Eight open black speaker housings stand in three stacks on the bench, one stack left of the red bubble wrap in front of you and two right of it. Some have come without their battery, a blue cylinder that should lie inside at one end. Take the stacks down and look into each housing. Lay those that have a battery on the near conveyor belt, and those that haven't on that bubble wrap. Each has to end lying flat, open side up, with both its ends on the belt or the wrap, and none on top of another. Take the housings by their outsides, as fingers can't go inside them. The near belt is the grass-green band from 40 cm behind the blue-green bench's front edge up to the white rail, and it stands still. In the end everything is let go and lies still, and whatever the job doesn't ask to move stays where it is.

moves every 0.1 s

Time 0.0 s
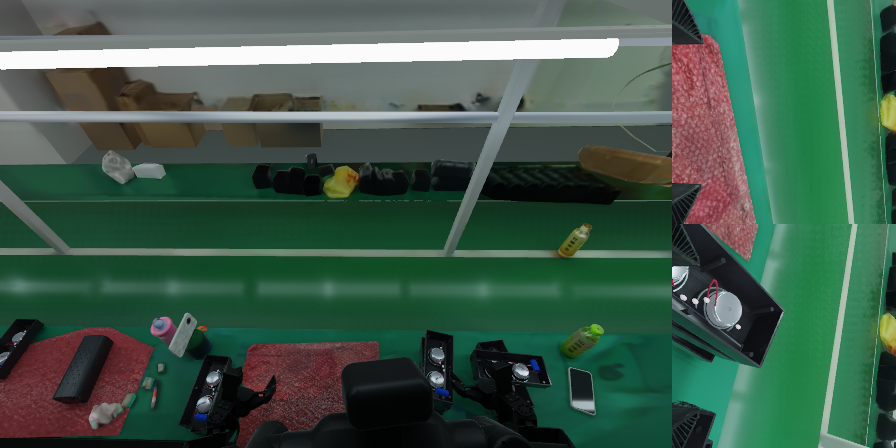C546 R598759340474558577595502531108e597714207 L436760336520558579597499476108e450723207

L494501497
L488502494498499500500
L472506485494498501500e481484494
L460507480492498502500e474477493
L443511471487495505500
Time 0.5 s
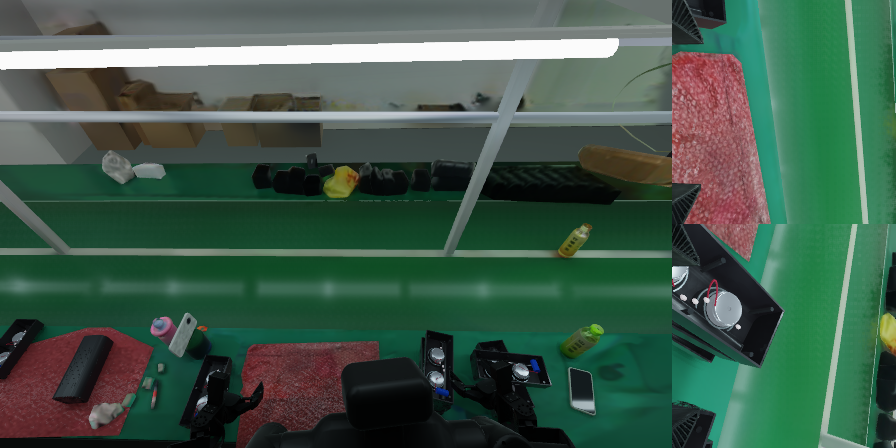C546 R598759340474558577595502531108e597714207 L424762329517565574598498479108e443717206

L437511467483494505500
L434509467483494505500
L434508468483494504500
L443508471486495503500e468475506
L451506476490497503500
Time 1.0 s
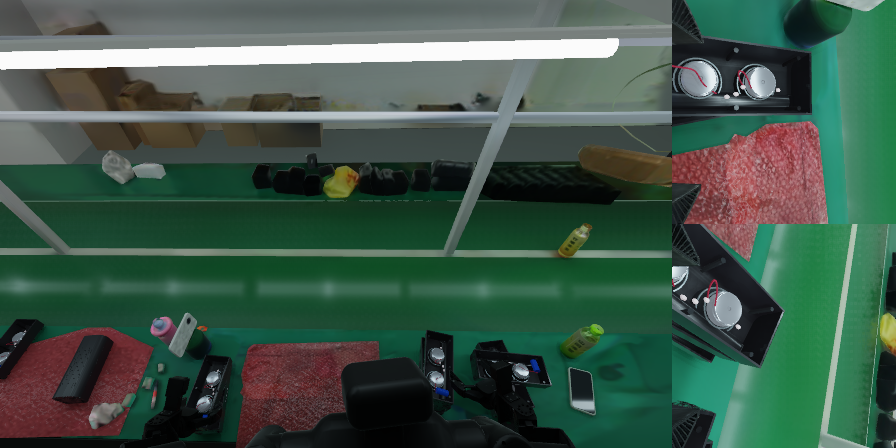C546 R598759340474558577595502531108e597714207 L394767313507584554599499489108e427708208

L467506482493498502500
L479504489496498501500
L491501495
L496500498
hold
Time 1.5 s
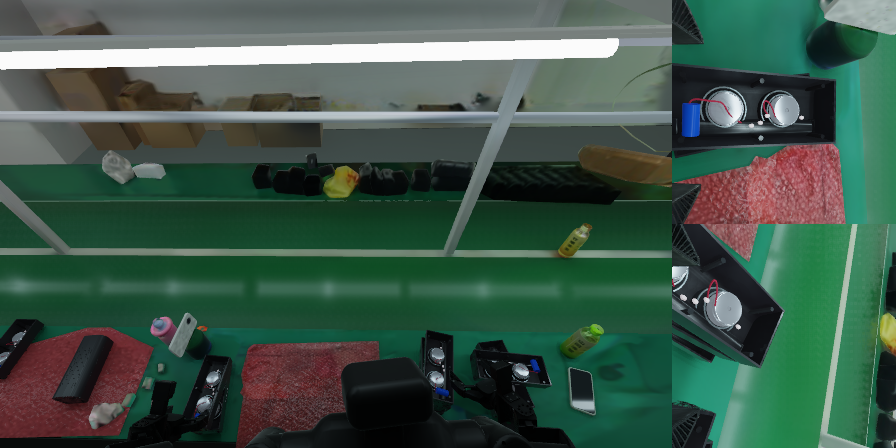C546 R598759340474558577595502531108e597714207 L386769309505587550600500491108e424705209

hold
L499503505501501500500
L499507510502501500500
L499519521507500499500
L499529531511501499500
L503534528508500498500
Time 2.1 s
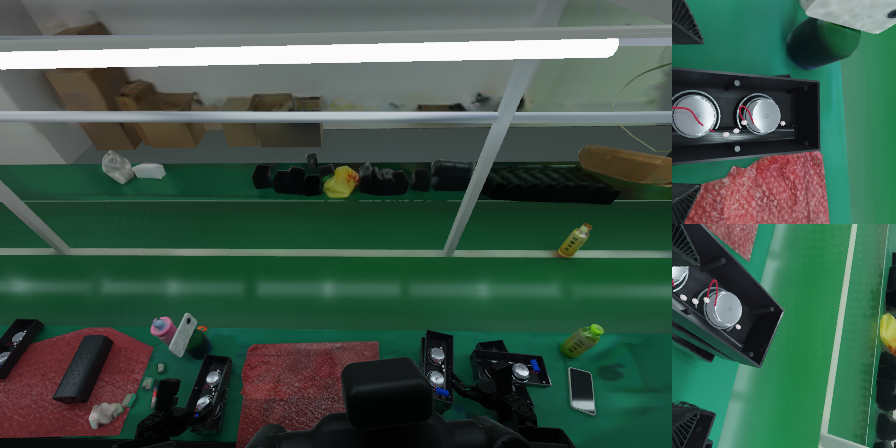C546 R598759340474558577595502531108e597714207 L385777318506581558599501489108e424711212

L505534523505500498500
L504527520503501499500
L503522515
L502516512
L502513510
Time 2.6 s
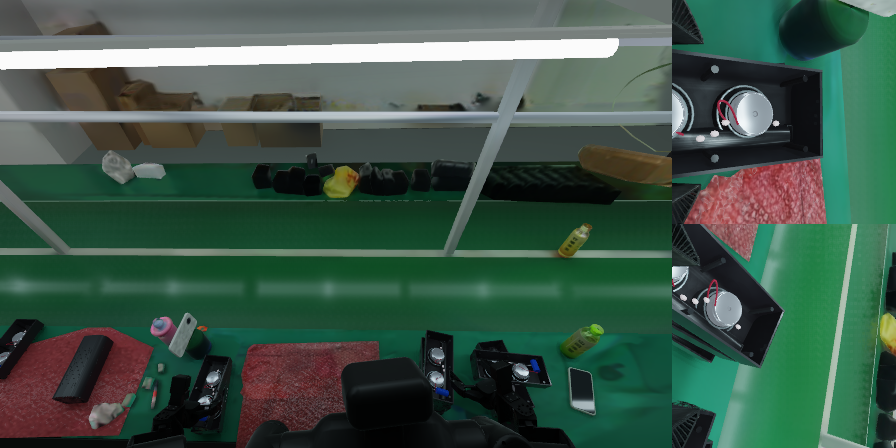C546 R598759340474558577595502531108e597714207 L386789326507579561599500489108e422717217

L501506506500500500473
L501501502500500500473
L500499501500500500478
L500500501500500500490
L500500501500500500490
L500499501500500500490
L500493501
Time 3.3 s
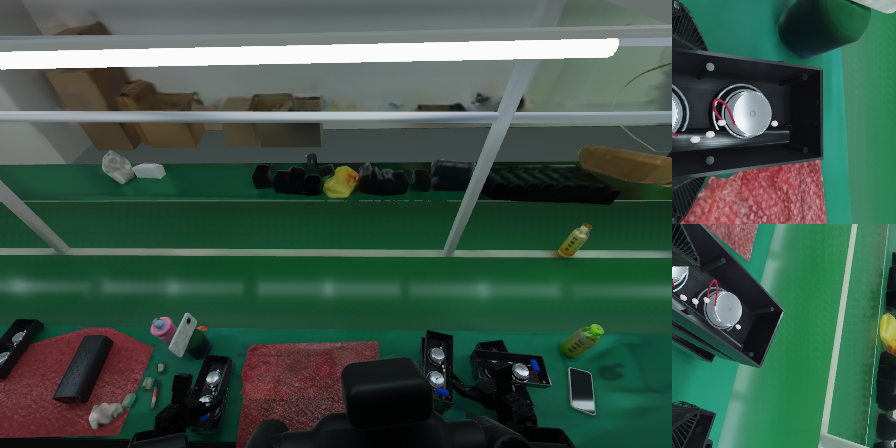C546 R598759340474558577595502531108e597714207 L386790327507579561599500489092e422718218

L501486501
L505479516
L509476530
L515479553502500501490
L518486566
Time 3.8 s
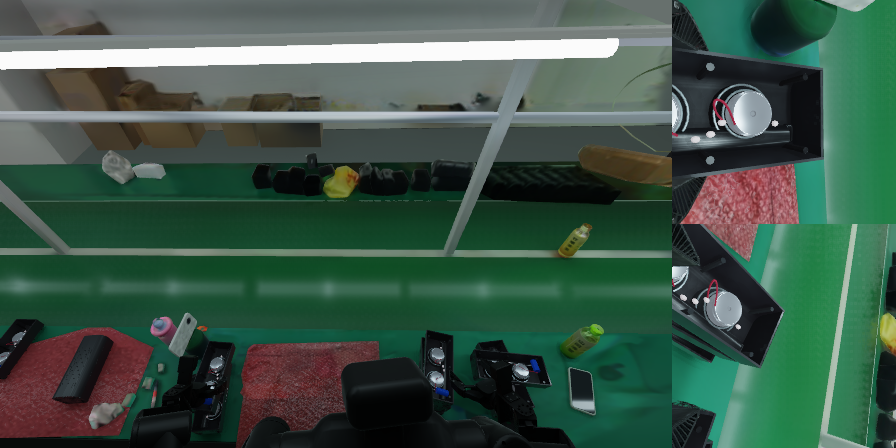C546 R598759340474558577595502531108e597714207 L390783340506580560600500491092e416722229

L525491573503500500490
L523494574
L525496574502499499490
L524495574
L525495575502499500490
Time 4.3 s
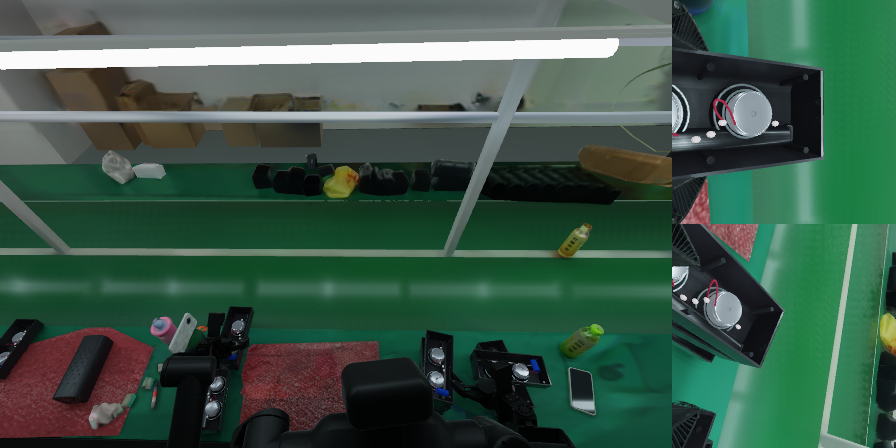C546 R598759340474558577595502531108e597714207 L401784375504580560600500494092e411732262

L524494575
L526495574502499499490
L524497573
L525504572502499500490e517491564
L524509572e521487561
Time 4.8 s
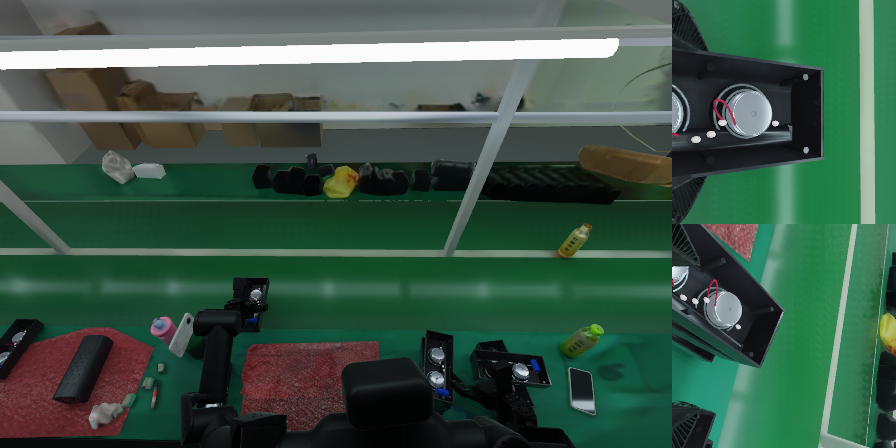C546 R598759340474558577595502531108e597714207 L412787411502579561600500497092e418733294

L520523559501499500490
L518532549
L512535527
L506530513
L500520505
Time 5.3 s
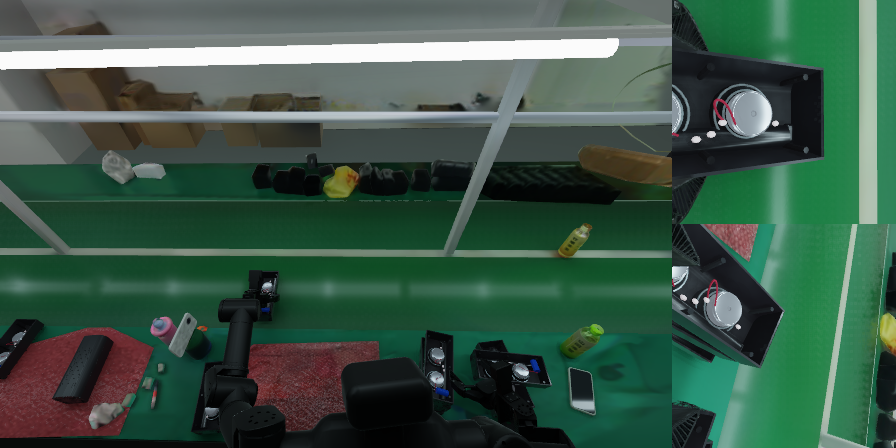C546 R598759340474558577595502531108e597714207 L417803427501579561600500498092e428731310

L502512503
L502503504
L502499504
L501498504501500499517
L502498503501500500517
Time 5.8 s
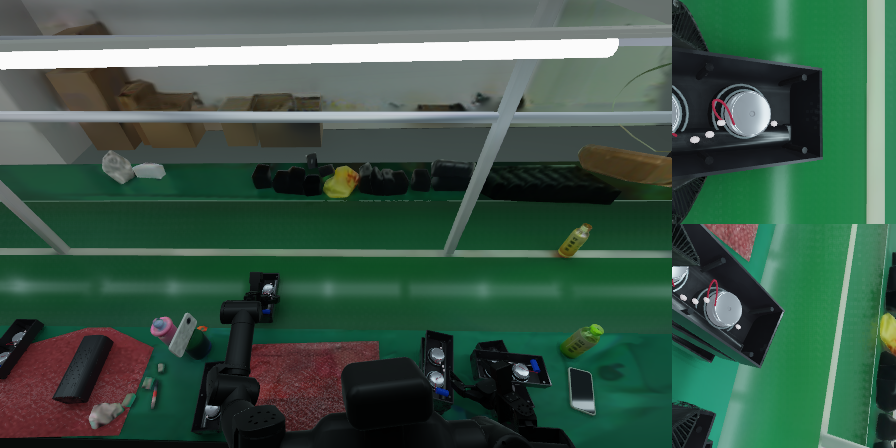C546 R598759340474558577595502531108e597714207 L417806427501579561600500498098e429731311

L502498502500500500514
L502500501500500500507
hold
hold
hold
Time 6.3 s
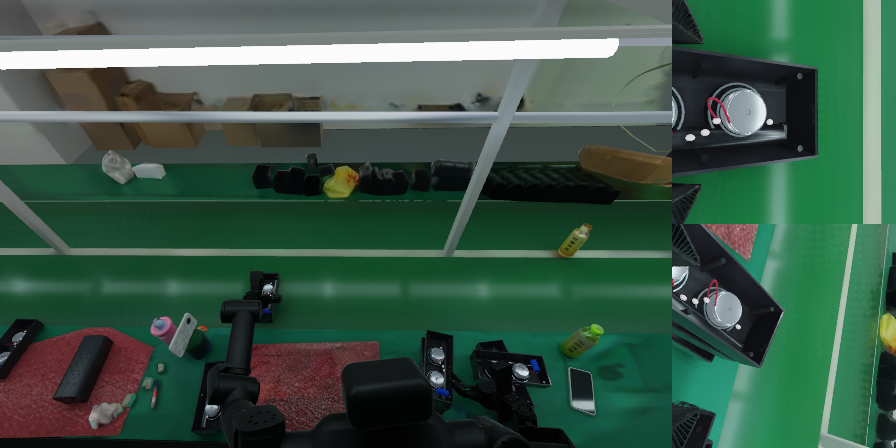C546 R598759340474558577595502531108e597714207 L418805428501579562600500498108e429730311

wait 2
L500494499
L500488499
L498475499
L497467498
L493468484
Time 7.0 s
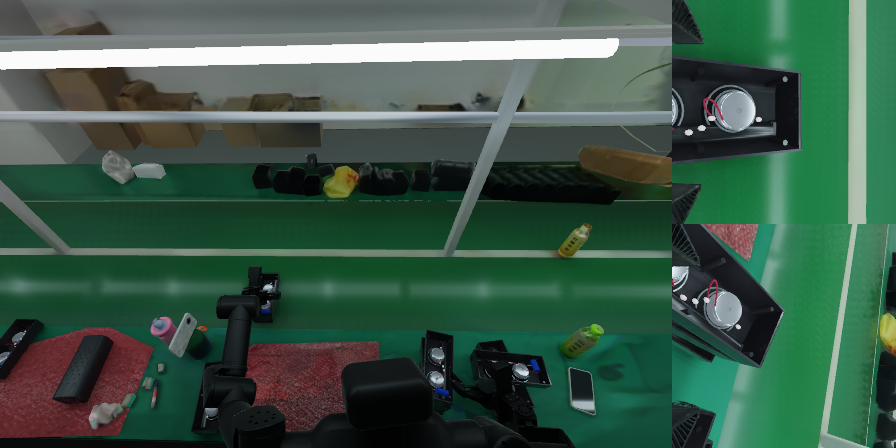C546 R598759340474558577595502531108e597714207 L418795426501579562600500498108e426730308

L490474469500500500500
L483485449498499500500
L481489438
L478496431498498501500
L479499430497498501500
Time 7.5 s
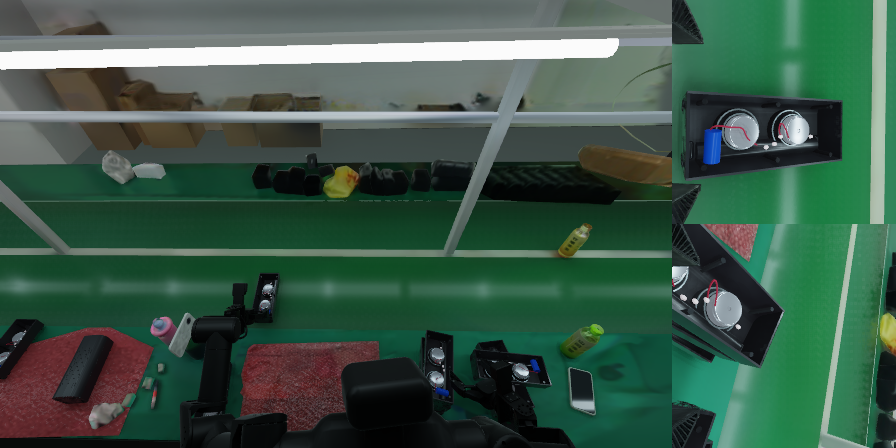C546 R598759340474558577595502531108e597714207 L411787398501580560600499500108e417735285

L480499430497498500500
L478499430497497501500
L479499430496497501500
L480499430496498500500e491487438
L480499430497498500500e492480435
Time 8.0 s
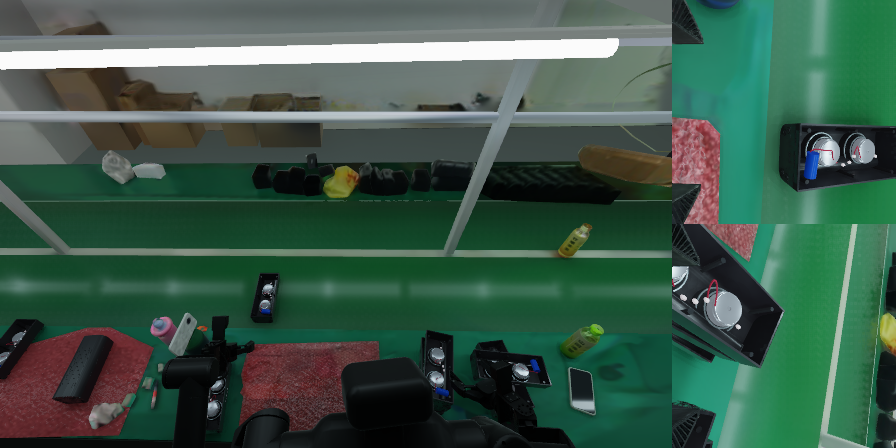C546 R598759340474558577595502531108e597714207 L402786364499583556600499503108e414734255

L477499428496497502500
L480500428496498501500
L481499429497498500500
L480499428496497500500
L480499429496498501500e517457441
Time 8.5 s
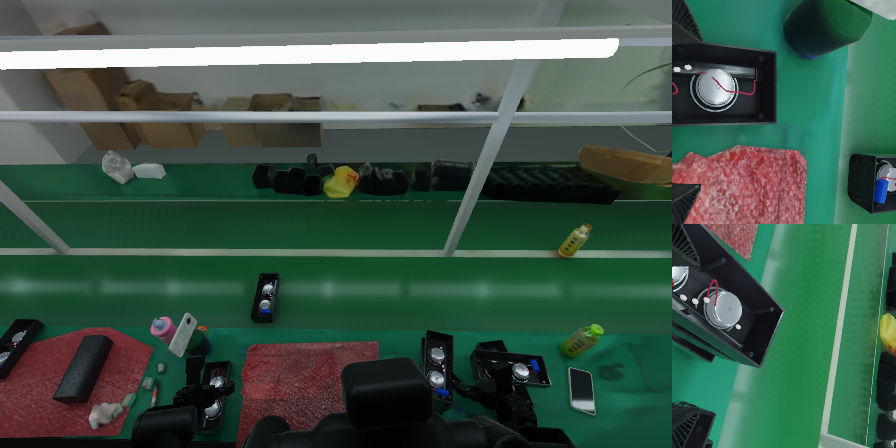C546 R598759340474558577595502531108e597714207 L394785332497585552600499507108e418722226

L482499439497499501500e517459451
L485501444497499501500
L491500463
L495500476
L498499491
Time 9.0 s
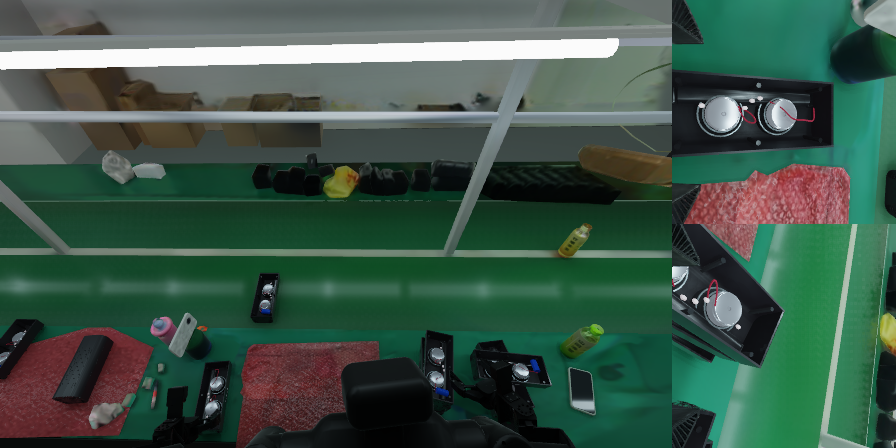C546 R598759340474558577595502531108e597714207 L388784309496586550600500508108e425708209

L499500496
hold
hold
L500505505
L500510510
L500521523502500499500
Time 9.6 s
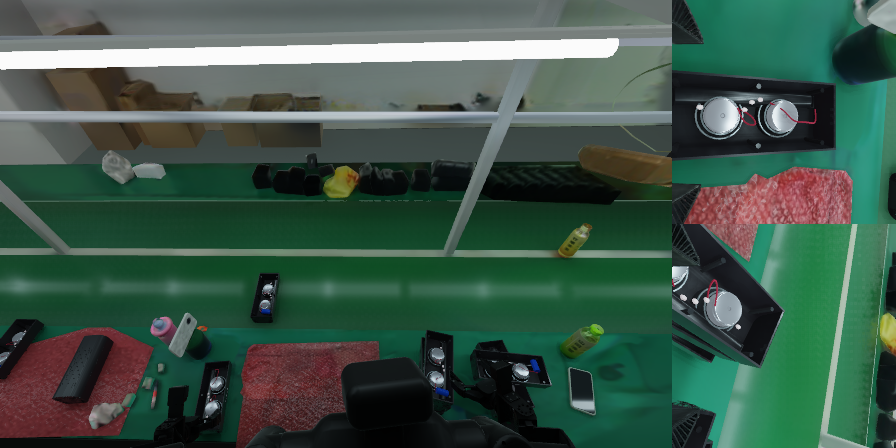C546 R598759340474558577595502531108e597714207 L387786310495587550600500508108e425709210

L499530533503501499500
L501535532
L501536527502501500500
L502530520
L502525515
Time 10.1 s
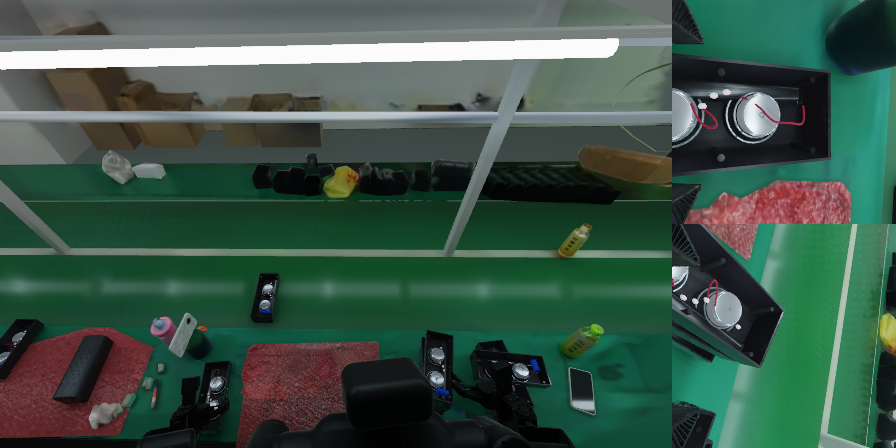C546 R598759340474558577595502531108e597714207 L386803324496585553600500507108e420718220

L501518513
L501514511
L500506506500500500473
L500501502500500500473
L500500501500500500478
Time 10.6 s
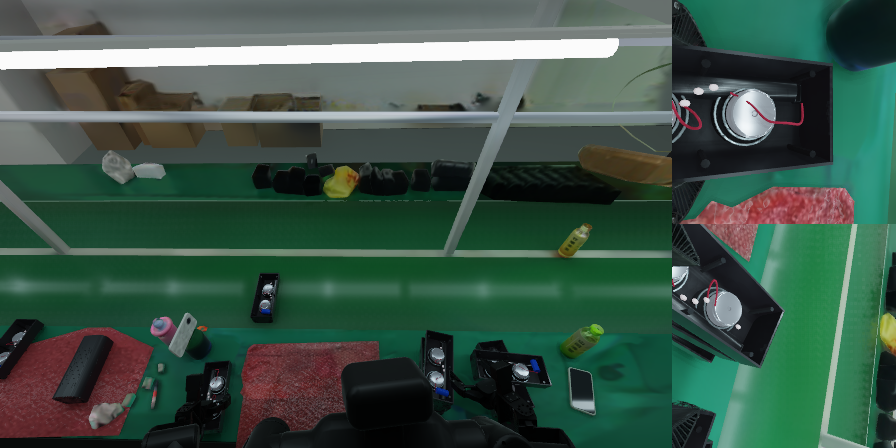C546 R598759340474558577595502531108e597714207 L386808327496585553600500508092e419721224

L500500501500500500489
L500500501500500500490
L500500501500500500490
L501492501
L502485501
L516476505
L531472508501501500490
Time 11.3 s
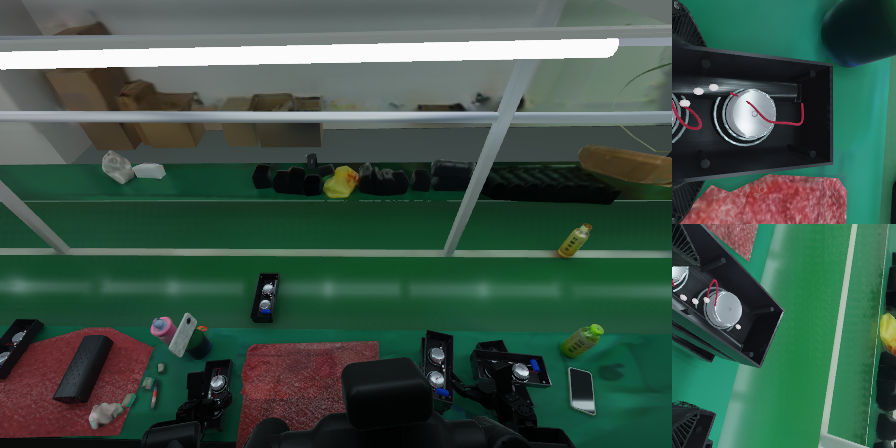C546 R598759340474558577595502531108e597714207 L391802327496585552600500508092e420721223

L554477512501504500490
L565484514501505501490
L572494516502505499490
L568500516502504499490
L549511511501503499490
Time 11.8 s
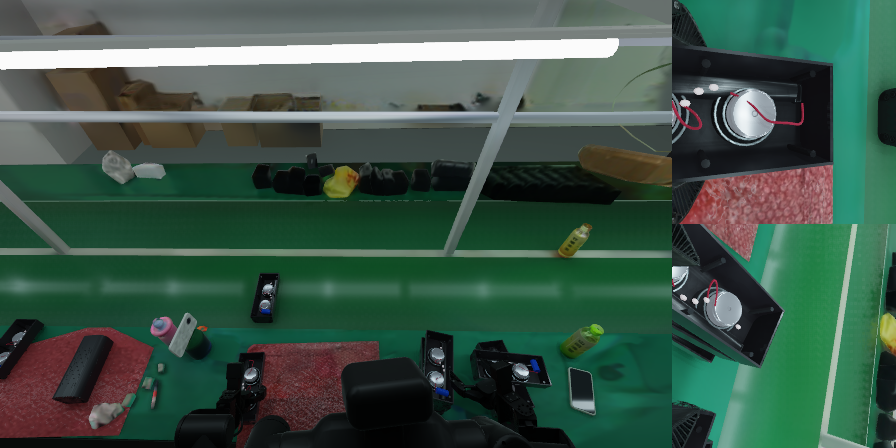C546 R598759340474558577595502531108e597714207 L421799333499585552600500502092e427729223

L531518509
L511518504
L506513502
L501506503
L502502502
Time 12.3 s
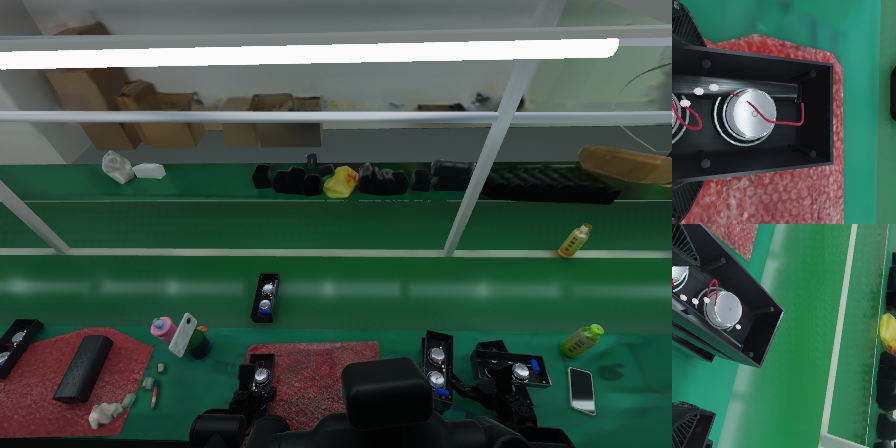C546 R598759340474558577595502531108e597714207 L426806334499585552600500501092e429731224

L501499503501500500517
L501500502501500500517
L500500502501500500514
L501501500500500499507
hold
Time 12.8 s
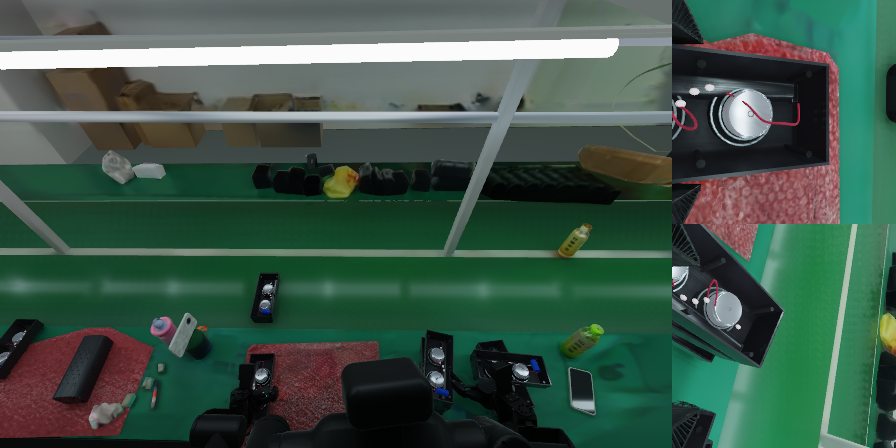C546 R598759340474558577595502531108e597714207 L426806335499585553600500501108e429731224

hold
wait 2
R498499499499501500500 L500493499
R496498498497502500500 L500486500
R494496498495503500500e516497503 L497473501
R493494499494504499500e521501508 L495463502
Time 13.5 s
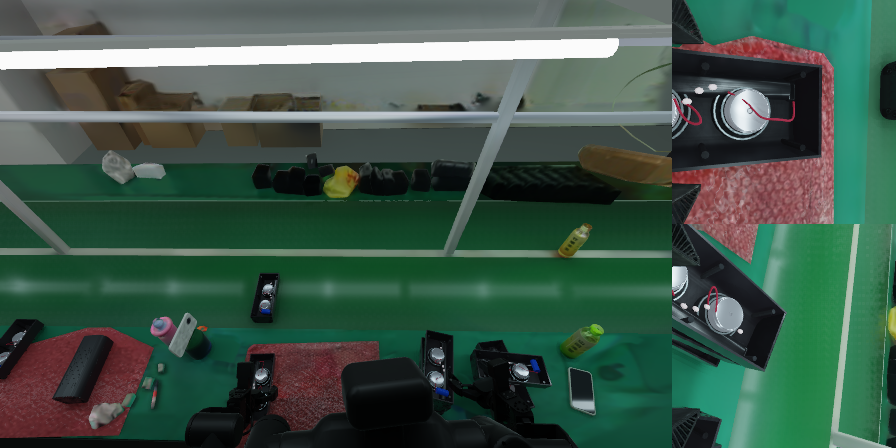C546 R596759339477563574596505526108e601714209 L427799333501585552600498501108e428731225

R492495497491505498500 L480459505500498502500
R491492498490507498500 L467459507499497501500
R493492497487507497500e561509545 L459464509499496501500e479503526
R492491498486508497500e572497556 L457469510499495502500e468491523
R492490497483510497500e580477565 L448471508496494502500
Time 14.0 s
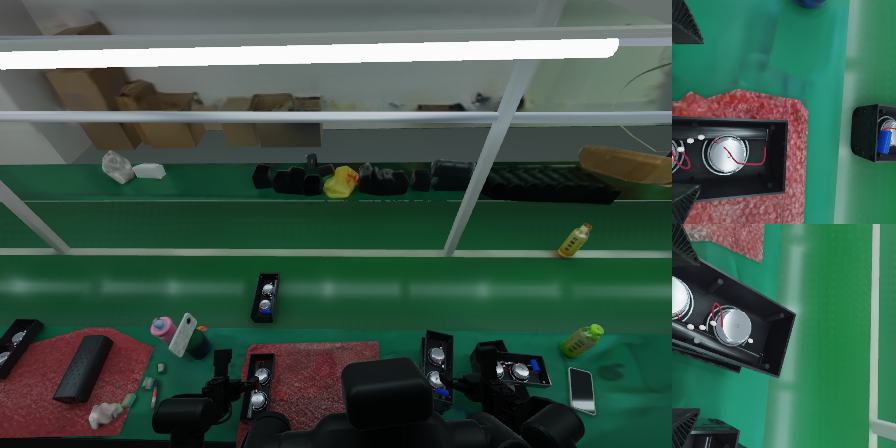C546 R592757338486575565599508512108e623713224 L411782335498588548600498506108e420730234

R490492493480511497500e579464573 L439469507495493501500
R488495489475513497500e574455584 L440471507496493501500
R487498486472514497500e563451592 L448476505497494501500e467462512
R484498484471515497500e547449599 L465485502498497501500e478468504
R481496488476512497500 L478491500498499501500
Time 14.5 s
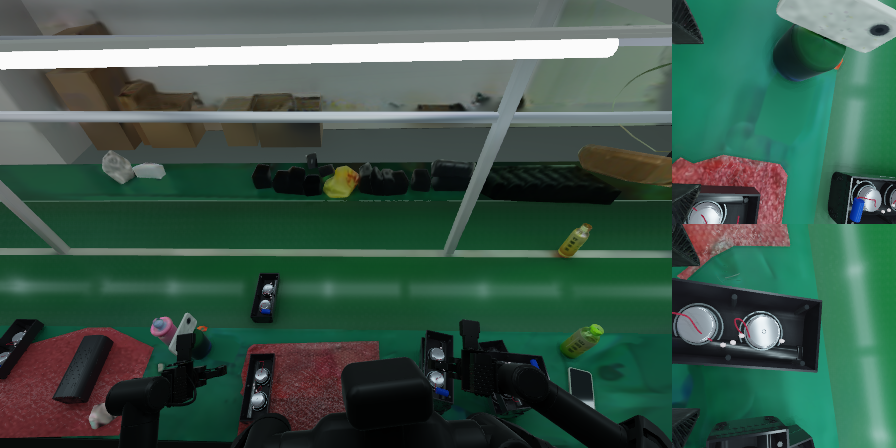C546 R585753333501595531598505483108e650694261 L388771337494590543599500515108e403714241

R483494493483509498500 L490497499
R486493496488506498500 L496498500
R493496499494503499500 Le495486494
R500498502 Le495486494
L499502497
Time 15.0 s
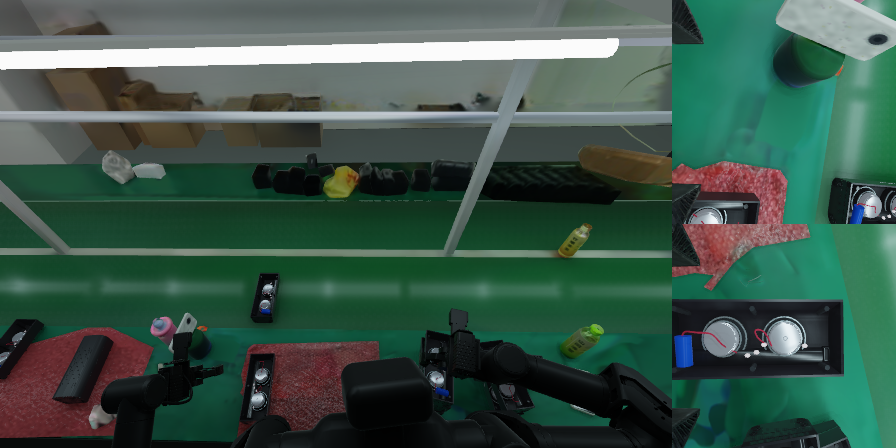C546 R580751331504599517597500475108e652683281 L386770337494591542599500515108e401710241

hold
hold
hold
hold
hold
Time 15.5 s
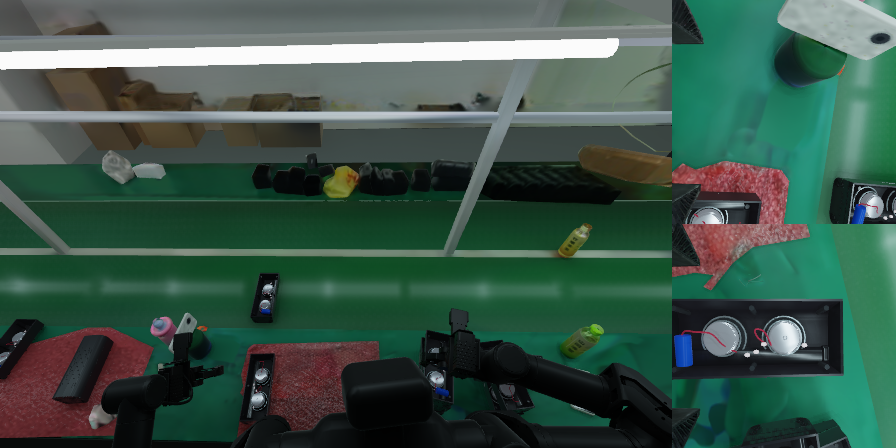C546 R580751331504599517597500475108e652683281 L386770337494591542599500515108e401710240

hold
hold
hold
R500506503502500499500
R501512506503500499500
R501527508506499498500
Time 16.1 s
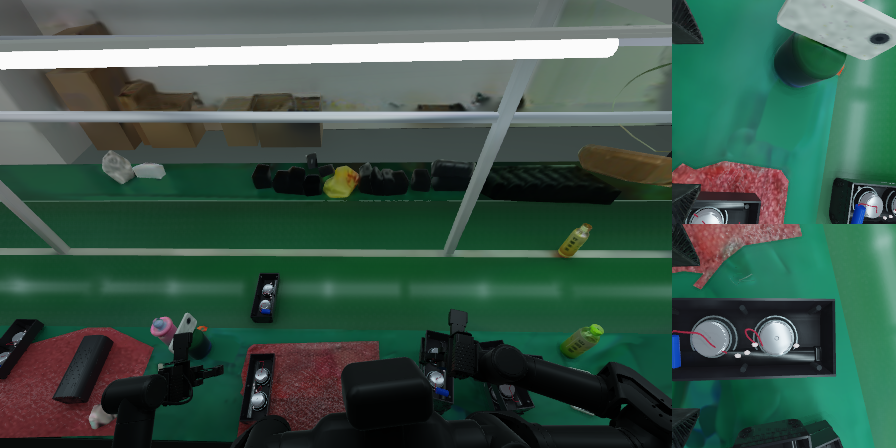C546 R581754335506597523597500475108e652683282 L386770337494591542599500515108e401710240

R503538514511499497500
R501544506506499498500
R501545501503499499500
R502537501
R502531497
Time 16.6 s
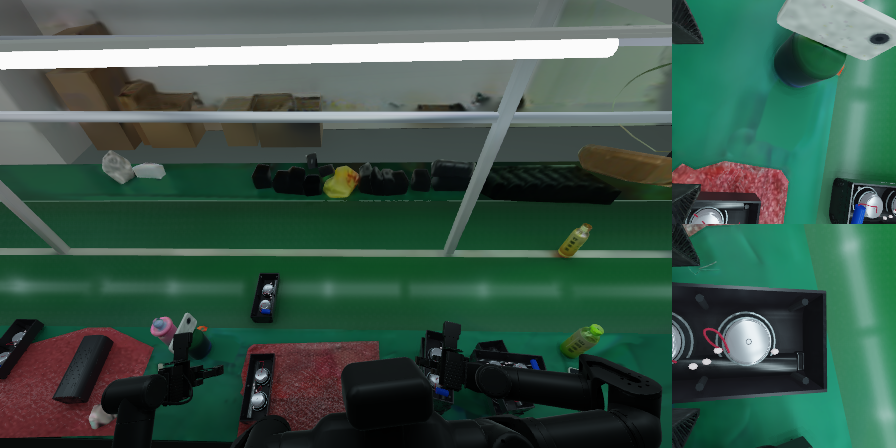C546 R582771341508593535597501475108e650683288 L386770337494591542599500515108e401710240

R501522501
R501518501
R500510500499500500473
R500503498499500500473
R499500498499500500477
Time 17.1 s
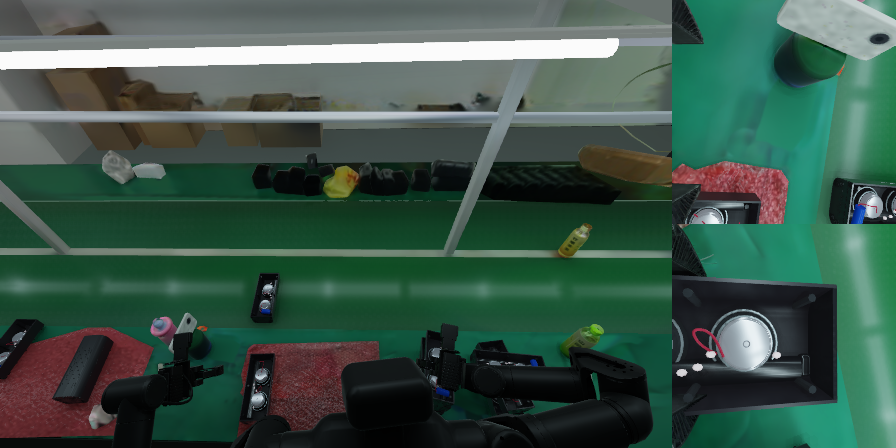C546 R583778342508594533597500476092e649682294 L386770337494591542599500515108e401710240

R500501499500500500489
R500501499500500500489
R500500499500500500489
R500494500
R500488500
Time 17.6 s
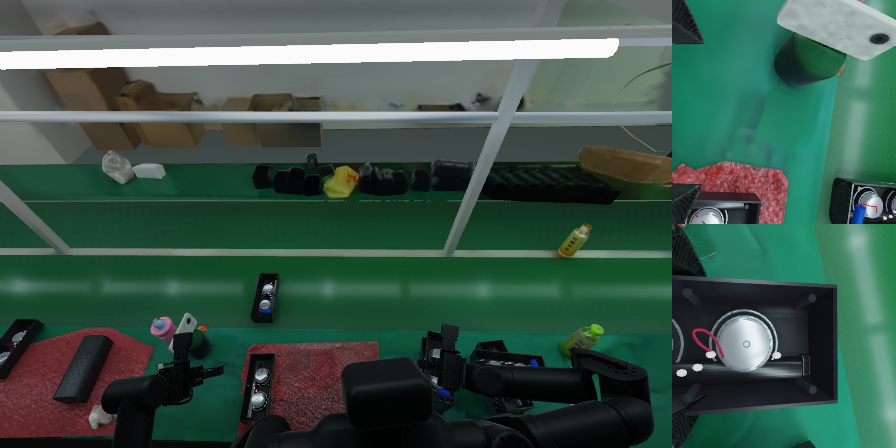C546 R583778341509594532597499475092e649682293 L386770337494591542599500515108e401710240

R495479517
R491475533502499500490
R487478555503496500490
R483485567503495500490
R483489576504495499490
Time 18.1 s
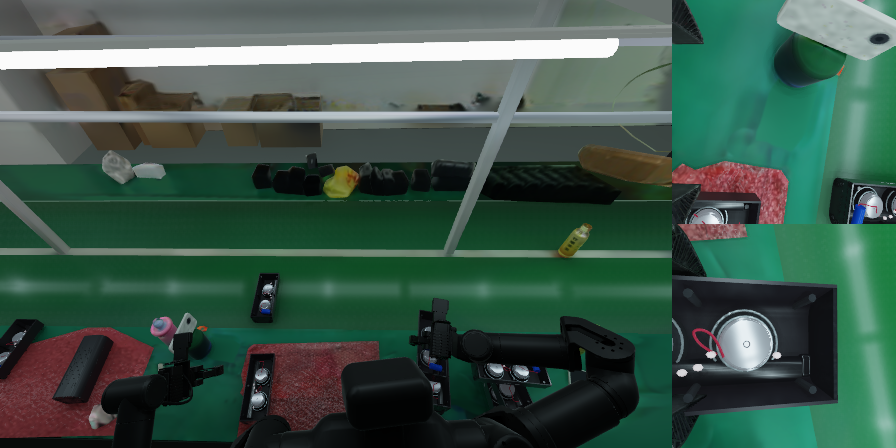C546 R577770361507595532598500479092e642673309 L386770337494591542599500515108e401710240

R482493574502494499490
R483496573502494499490
R482497573502494500490
R482501571502494500490
R483505571502495499490
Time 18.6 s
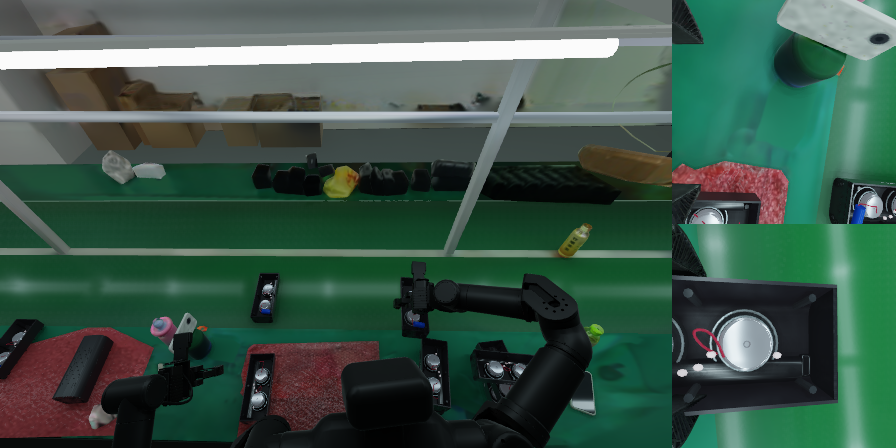C546 R568770397503594533599500490092e622668330 L386770337494591542599500515108e401710240

R483515567501495499490
R483523565501495500490
R487536551501496500490
R491545540501497499490
R495556520
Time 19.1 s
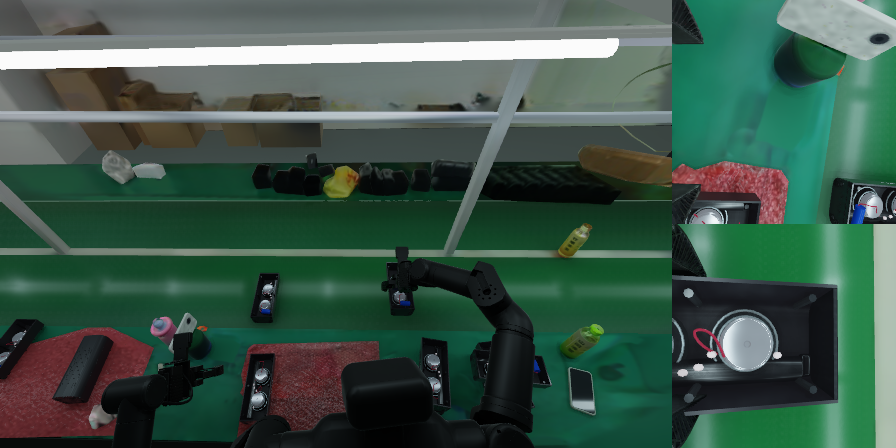C546 R561787423501594535600500498092e599678344 L386770337494591542599500515108e401710240

R498560508
R501551500
R501538499
R500523501
R500515501
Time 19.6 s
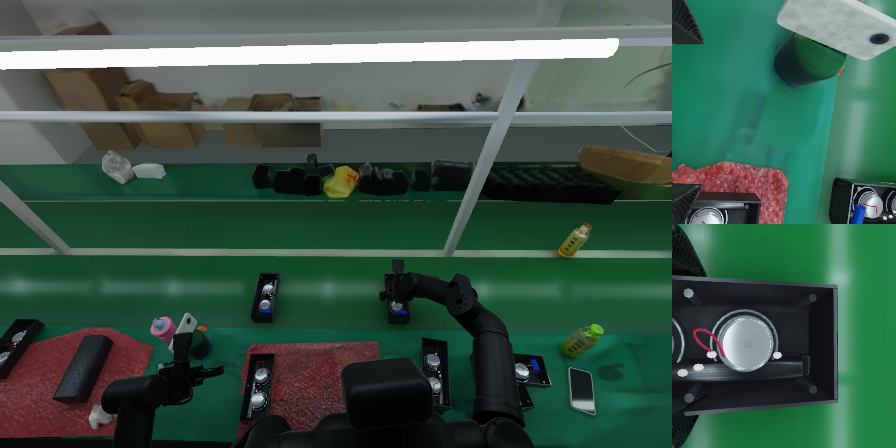C546 R561807424501594534600500497092e590692345 L386770337494591542599500515108e401710240

R500506502
R500502502
R499500502500500500516
R499500502500500500516
R499500501500500500513e503505498
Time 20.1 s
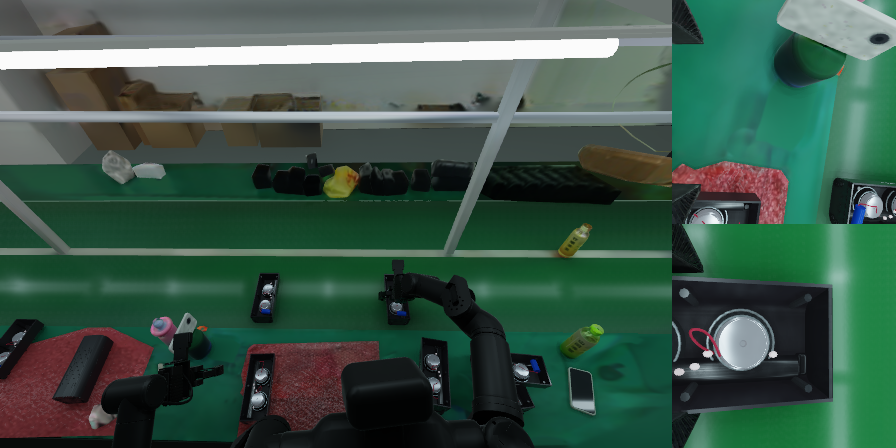C546 R561808425502594534600499497104e588694345 L386770337494591542599500515108e401710240

R498501499500499501506e504504498
R499501499
R500501499
hold
hold
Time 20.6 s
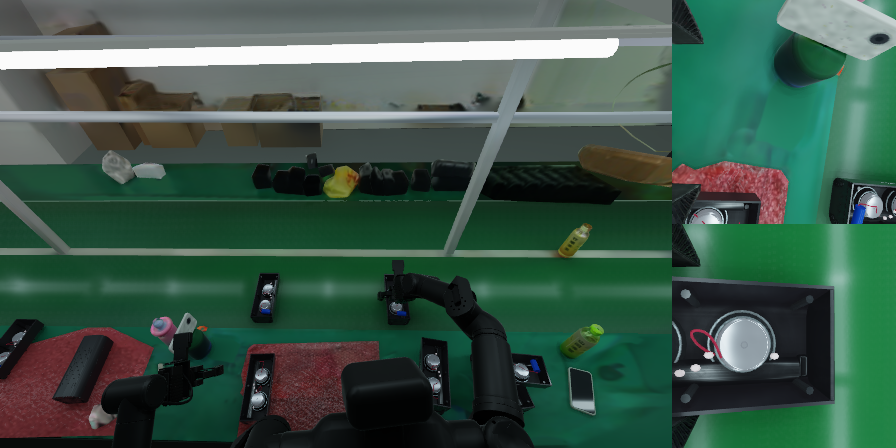C546 R561809425501594534600500498107e589695345 L386770337494591542599500515108e401710240

hold
hold
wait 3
R500493500
R500486500
R501471501
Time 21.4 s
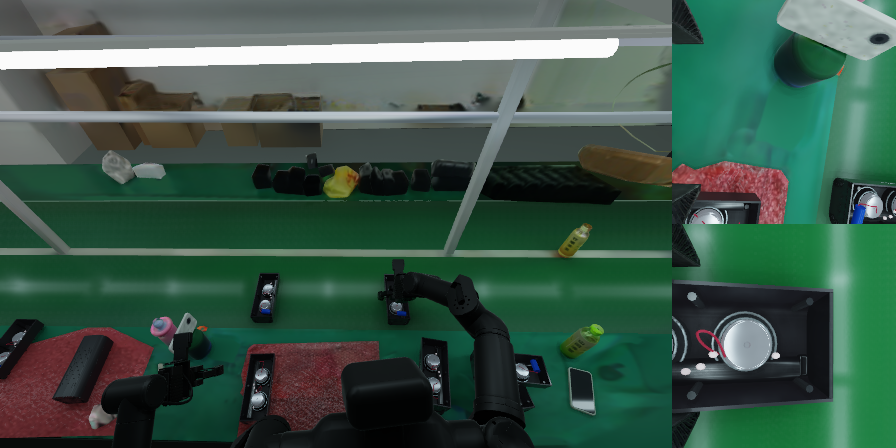C546 R561805424501594534600500498107e593692344 L386770337494591542599500515108e401710240

R502462500
R513457487500507501500
R524458472500513501500
R534464459499519502500
R537467452499523503500
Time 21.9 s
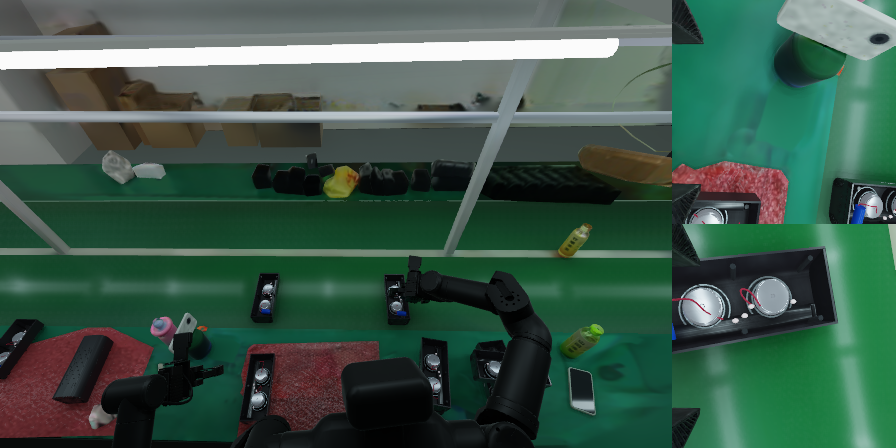C546 R573787410508595531597500475107e614680337 L386770337494591542599500515108e401710240

R540471449498526504500e558494460
R540473448498529504500e552499457
R539474449498531504500
R538475448498531504500
R539474450499532504500
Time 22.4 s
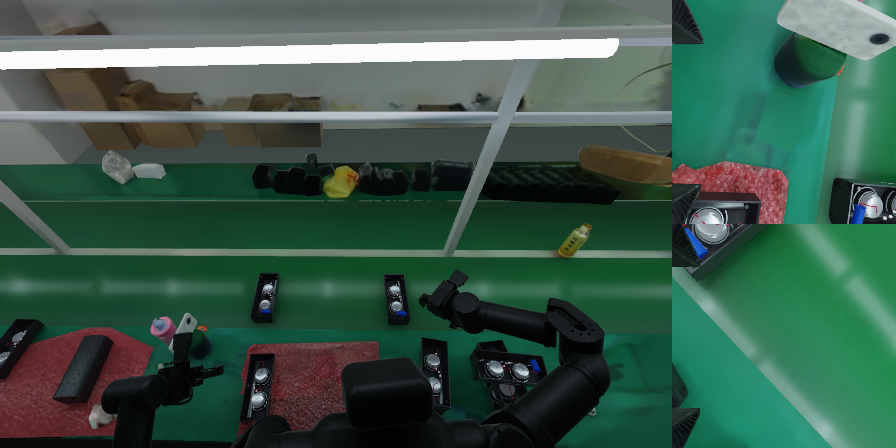C546 R596773383518596520568503427107e638679315 L386770337494591542599500515108e401710240

R539475450498532504500
R539475450498531504500
R540474450499531503500
R536476454499527503500
R532479460499523503500
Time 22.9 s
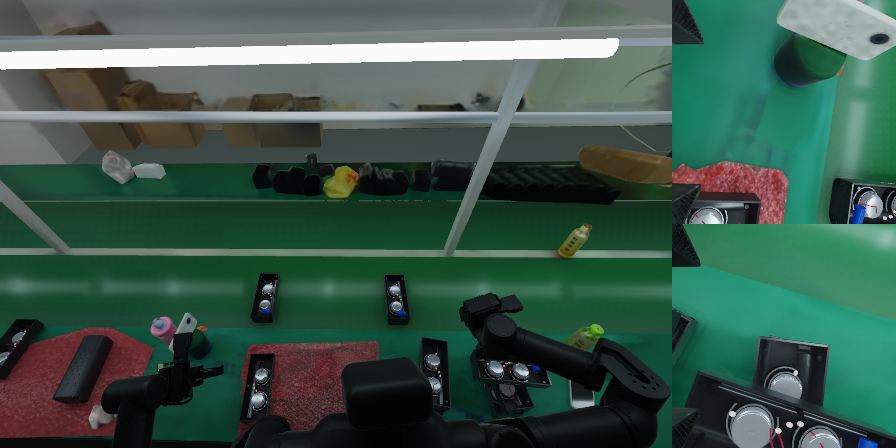C546 R615762359520598506524501403107e649680293 L386770337494591542599500515108e401710240

R524484471500517502500
R517489480500511501500
R515490482500509501500
R516489481500510501500
R521487475500511501500
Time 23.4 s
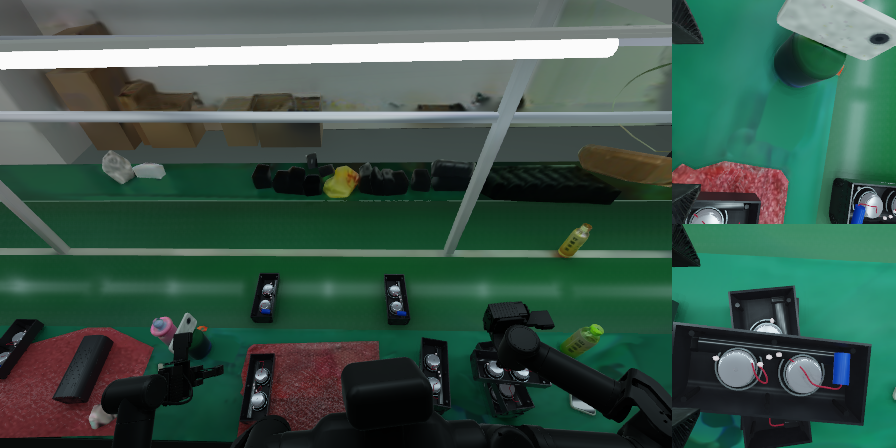C546 R626755345518598501499501400107e652682276 L386770337494591542599500515108e401710240

R526486468499512501500
R522489474499509500500
R514493483499505500500
R506497492
R503499497
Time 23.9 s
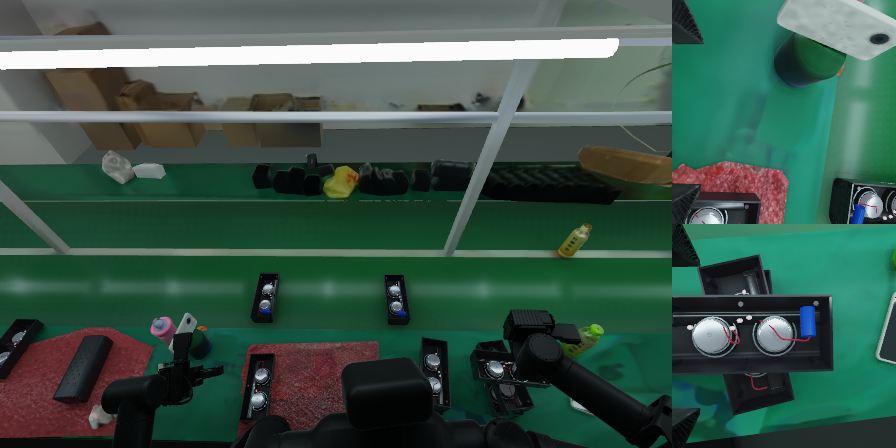C546 R634751336517598498488500401107e652678264 L386770337494591542599500515108e401710240

hold
hold
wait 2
R501506501500500499500
R503513501500500497500
R507530502499499492500
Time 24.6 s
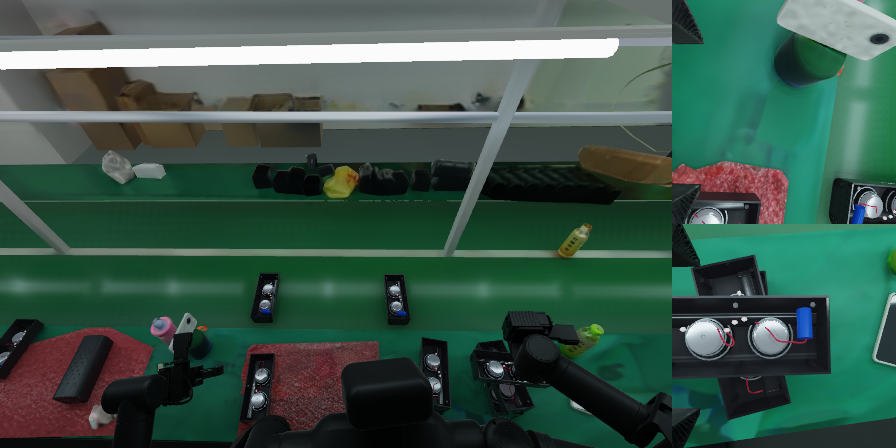C546 R635753337520598498488501401107e652678265 L386770337494591542599500515108e401710240

R509543501497499488500
R508548496496499490500
R508546495497499494500
R508536495498499497500
R506528496
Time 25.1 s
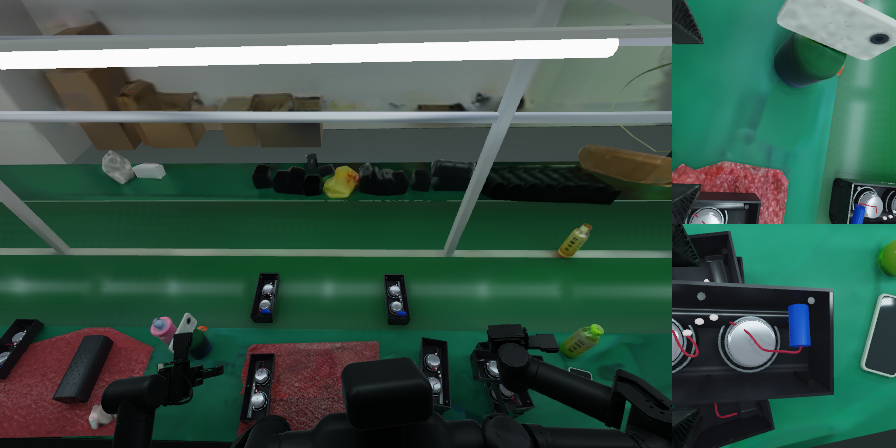C546 R640774337534594497490501401107e652682278 L386770337494591542599500515108e401710240

R505521497
R504517498
R502508499499500500473
R501502499499500500473
R500500500500500500478
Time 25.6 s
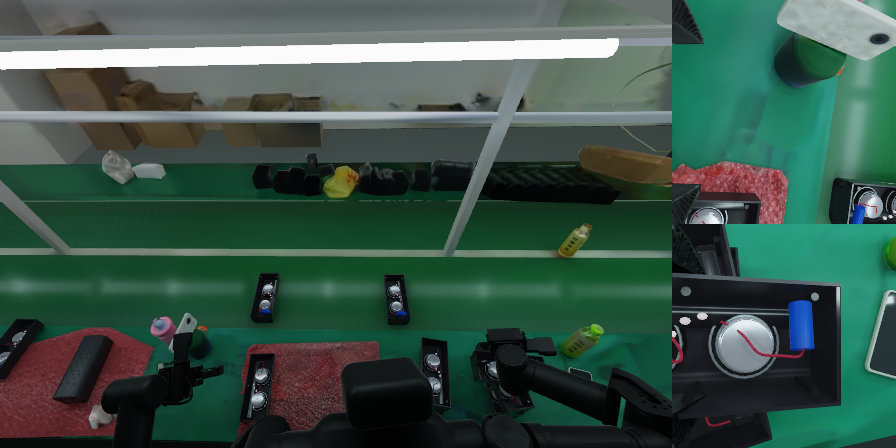C546 R642779337534594496490500401092e652683279 L386770337494591542599500515108e401710240

R500501499500500500489
R500501499500500500489
R500501499500500500489
R500494499
R499487500
R498480519501495500490
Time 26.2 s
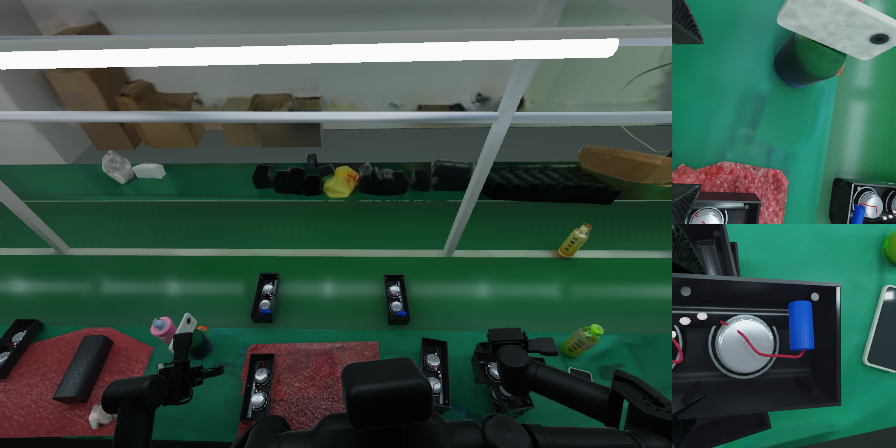C546 R641777336534594495491498400092e652682279 L386770337494591542599500515108e401710240

R496476536502490500490
R495480557503481499490
R493486569502473500490
R493491570502470500490
R494493567503470500490
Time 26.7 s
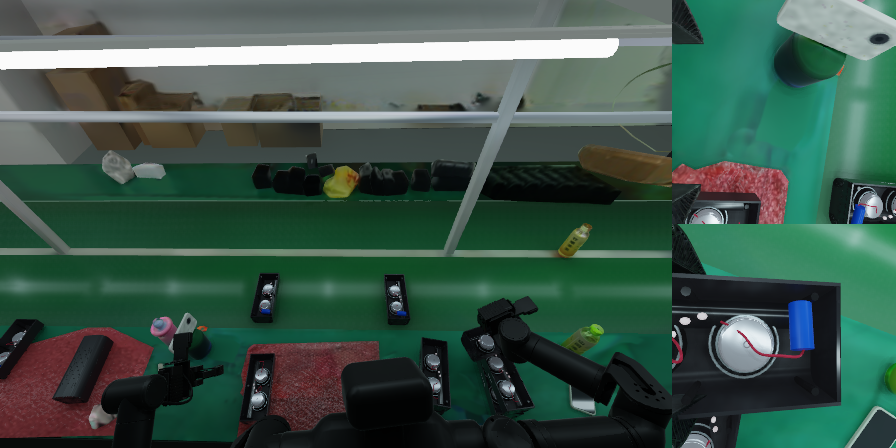C546 R637771364532594510535498406092e651683288 L386770337494591542599500515108e401710240

R494495562502469500490
R495495560502469499490
R495496559502470499490
R494497559502469500490
R494501560502469500490
